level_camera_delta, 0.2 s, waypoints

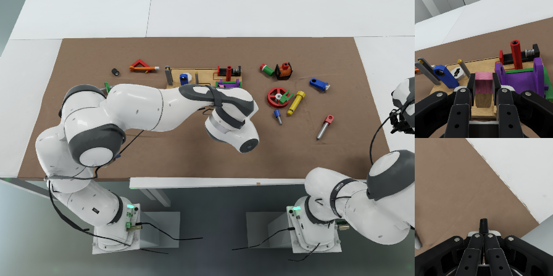R 708 907 444, -1 100 0, 72 1 -70, 0. L 40 883 634, -23 36 91, 94 32 11, 24. Camera 1049, -2 91 42, 100 2 0

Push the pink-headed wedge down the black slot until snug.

R500500500500500500501 L522516511514509483476
